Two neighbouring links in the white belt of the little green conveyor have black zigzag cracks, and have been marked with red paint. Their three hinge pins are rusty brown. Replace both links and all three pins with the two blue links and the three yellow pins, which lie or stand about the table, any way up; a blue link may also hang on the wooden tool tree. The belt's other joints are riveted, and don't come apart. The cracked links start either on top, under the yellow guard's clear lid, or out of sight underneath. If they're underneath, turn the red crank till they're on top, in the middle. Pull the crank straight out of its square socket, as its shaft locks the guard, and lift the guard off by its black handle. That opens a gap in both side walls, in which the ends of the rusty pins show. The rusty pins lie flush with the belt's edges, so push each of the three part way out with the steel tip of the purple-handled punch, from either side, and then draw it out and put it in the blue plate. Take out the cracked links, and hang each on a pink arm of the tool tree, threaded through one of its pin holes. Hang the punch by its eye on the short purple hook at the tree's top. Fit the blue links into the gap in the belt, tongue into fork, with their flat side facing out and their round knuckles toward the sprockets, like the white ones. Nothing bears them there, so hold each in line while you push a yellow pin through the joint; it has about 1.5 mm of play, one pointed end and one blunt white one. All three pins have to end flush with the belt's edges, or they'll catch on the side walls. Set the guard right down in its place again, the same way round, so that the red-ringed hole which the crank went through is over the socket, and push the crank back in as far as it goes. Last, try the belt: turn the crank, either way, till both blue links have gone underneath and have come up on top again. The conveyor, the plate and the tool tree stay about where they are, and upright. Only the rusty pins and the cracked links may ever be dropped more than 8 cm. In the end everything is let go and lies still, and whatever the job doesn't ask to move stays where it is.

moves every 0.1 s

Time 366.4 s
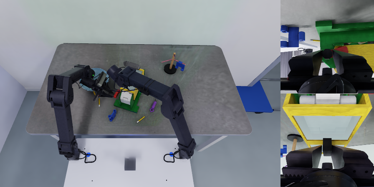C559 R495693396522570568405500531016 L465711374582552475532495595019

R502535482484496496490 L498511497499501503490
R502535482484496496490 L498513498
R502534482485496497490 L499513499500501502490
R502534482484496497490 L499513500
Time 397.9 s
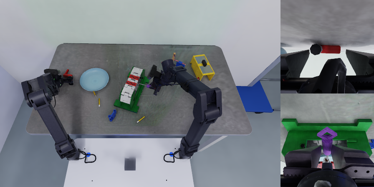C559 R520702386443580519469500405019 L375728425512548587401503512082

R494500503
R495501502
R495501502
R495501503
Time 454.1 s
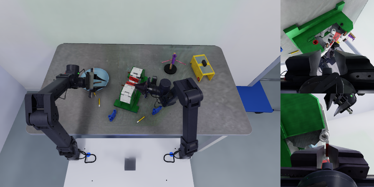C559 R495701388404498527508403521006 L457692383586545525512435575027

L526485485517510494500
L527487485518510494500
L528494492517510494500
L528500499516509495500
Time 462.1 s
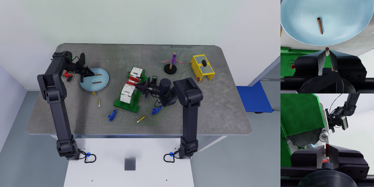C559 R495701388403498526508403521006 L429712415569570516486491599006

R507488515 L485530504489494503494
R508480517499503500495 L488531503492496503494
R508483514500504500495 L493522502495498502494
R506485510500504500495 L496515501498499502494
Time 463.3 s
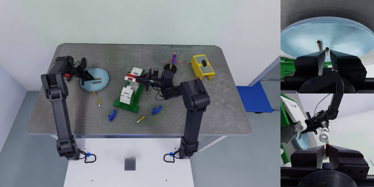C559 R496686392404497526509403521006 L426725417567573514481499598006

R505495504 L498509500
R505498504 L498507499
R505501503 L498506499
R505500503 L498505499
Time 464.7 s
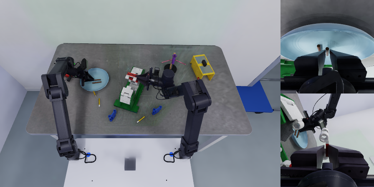C559 R498686393404498528508403521006 L425727417566574513481500598009

R524503503511501492495 L500500500499500500522
R530503503516500490495 L501488499499500500515
R530505502517500489495 L501476499
R528504500517499489495 L501467499
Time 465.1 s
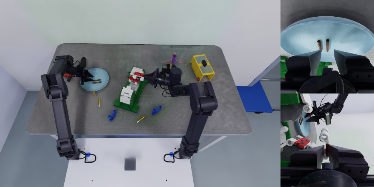C559 R509687396405504531497400504006 L425723417566574512481500598026

R529504500517499489495 L501464499
R529504501517498489495 L501477498
R529504501517498489495 L501491498
R529504500517499489495 L500498499
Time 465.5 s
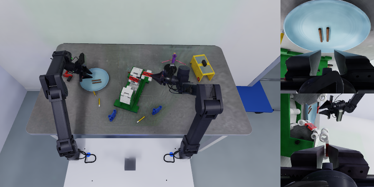C559 R522689397406511534483403485006 L425715417566574512481500598026

R529504500517499490495
R529503501517498490495
R529502501517498490495
R529502500517498490495
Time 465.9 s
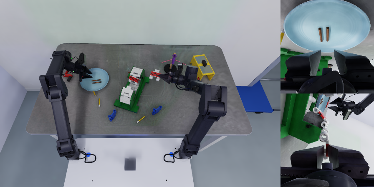C559 R534690399409516537471410467006 L425715417566574512481500598026

R529502500517498490495
R528502500517499490495
R528502501517499490495
R528502501517498490495
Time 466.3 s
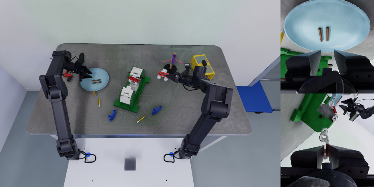C559 R546691401412521542459424450006 L425715417566574512481500598026

R529502501517498490495
R528503500517498490495
R528502501517498490495
R528501502517498491495
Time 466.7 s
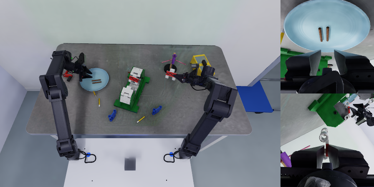C559 R558693402415524547449442437006 L425715417566574512481500598026

R528502501516498491495
R528502501516499491495
R528501501516499491495
R528500502517498491495
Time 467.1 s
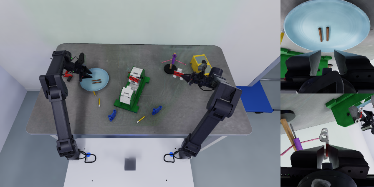C559 R571695404419526553441463428006 L425715417566574512481500598026

R527500502517498492495
R527501502516498492495
R527501502516499492495
R528501502516499492495
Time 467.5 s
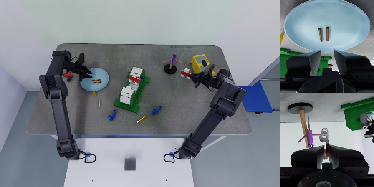C559 R583696405423525558438486423006 L425715417566574512481500598026

R528500502517499492495
R526501504516499492495
R525503507516499492495
R516507515512498495495
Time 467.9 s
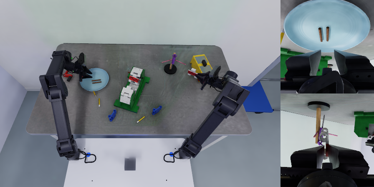C559 R594698408426524563437508423006 L425715417566574512481500598026

R508511521509498497495
R498511523505498500495
R494509520502499501495
R494507517
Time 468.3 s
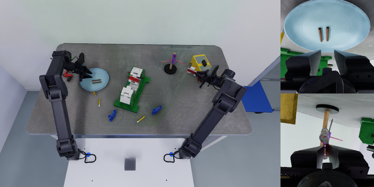C559 R595702416426522564438515423006 L425715417566574512481500598026

R497504510
R495504508
R493503507
R492504508
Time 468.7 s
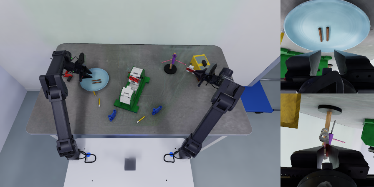C559 R593703420426522564438516423006 L425715417566574512481500598026

R493504506
R493504506
R493503506
R493504506
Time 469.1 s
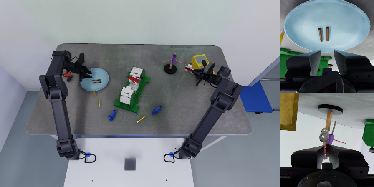C559 R591704422426522564438516423006 L425715417566574512481500598026

R495504503
R497503501
R497502500
R497502500
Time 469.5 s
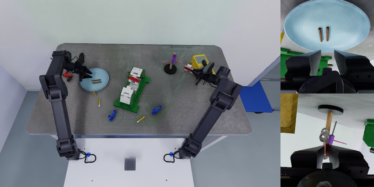C559 R591704423426522564438515423006 L425715417566574512481500598026

R497502500
R498501499
hold
hold
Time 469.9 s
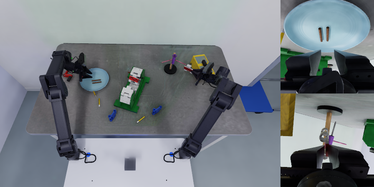C559 R591705423426522564438514423006 L425715417566574512481500598026

hold
R497500502
R495501504
R494501504
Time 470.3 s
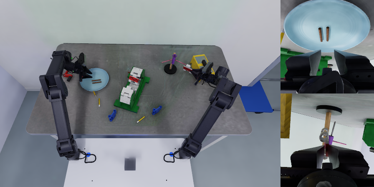C559 R589705423426521563438513423006 L425715417566574512481500598026

R495500505
R496501505
R496502505
R496503505
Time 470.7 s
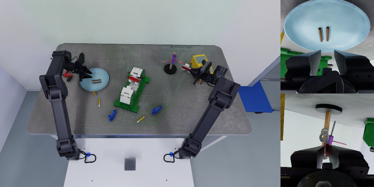C559 R587705425425521563438513423006 L425715417566574512481500598026

R495502506
R495502506
R496502506
R496502506
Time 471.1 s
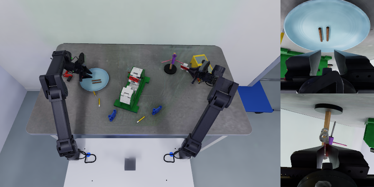C559 R585706426425521563438513422006 L425715417566574512481500598026

R496502506
R496501506
R496501506
R497501506
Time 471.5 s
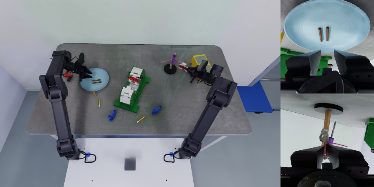C559 R583706428425521563438513422006 L425715417566574512481500598026

R496502506
R496502507
R496502506
R497501506
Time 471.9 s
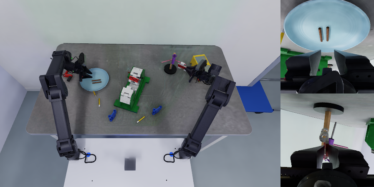C559 R581707430425521563438513422006 L425715417566574512481500598026

R496501507
R497502506
R499501504
R501501503
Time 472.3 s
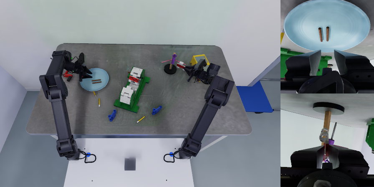C559 R580707431425521563438513422006 L425715417566574512481500598026

R501500502
R501500502
R501500502
R502500502
hold
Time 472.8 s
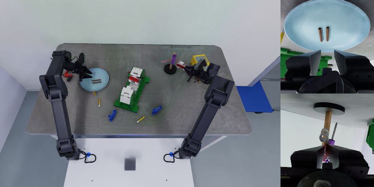C559 R580707431425521563438513423006 L425715417566574512481500598026

hold
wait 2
R500501500
R500503500
R500503500500500501519
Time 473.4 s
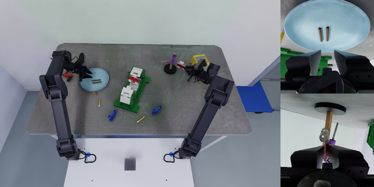C559 R580707432426521564438514423008 L425715417566574512481500598026

R500503499500499501519
R500502499500499501513
hold
hold
